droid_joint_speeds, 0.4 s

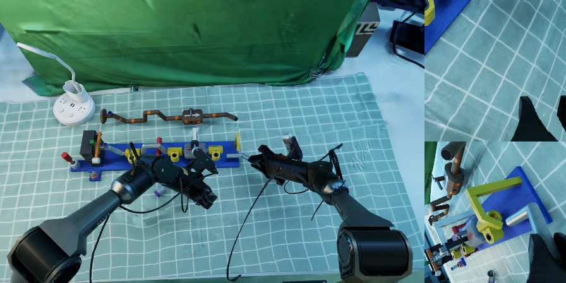R joints 0 99 -47 80 39 -25, 373 -178 78, 45 60 -66, -47 -47 -75, 15. L joints -41 104 -77 -35 51 32, 269 -38 109, -4 -55 -84, -78 -50 37, 29. Camera 48 -27 902, 43 -3 -90, -3 -100 2

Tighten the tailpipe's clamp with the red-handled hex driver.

[0.03, 0.09, -0.13, 0.00, -0.02, 0.06, 1.00, 0.00, 0.00, 0.00, 0.00, 0.00, 0.00, 0.71]
